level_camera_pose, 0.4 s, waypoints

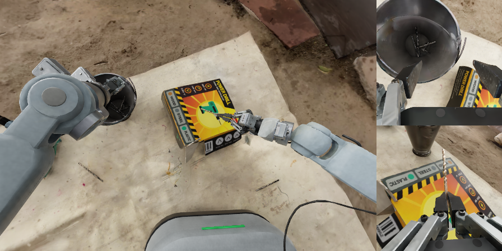R 195 601 153, -72 58 38, 28 -25 93, 4. L -183 543 204, -4 91 42, 70 -27 66, 76. Camera 852, 12 98 18, 99 -12 0
R549650288428558538528475593004 L454636301496591542570473566076

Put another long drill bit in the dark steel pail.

R536643289426552543534474590000 L466628297503589545568465564062
